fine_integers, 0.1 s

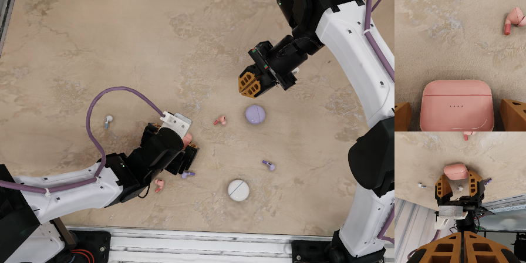R 316 -75 181, -31 59 -74, -78 -61 -16, 0. L 256 70 19, 62 -31 -72, -46 -89 -2, 73. Camera 18 16 802, 31 0 -95, 4 -100 1
31624,-7538,18101,-23514,10629,7834,0,25611,6978,1868,26952,-6674,10879,7293

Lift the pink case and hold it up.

30931,-7817,18197,-23546,10831,8216,0,25602,6893,1115,26712,-6939,10863,7234
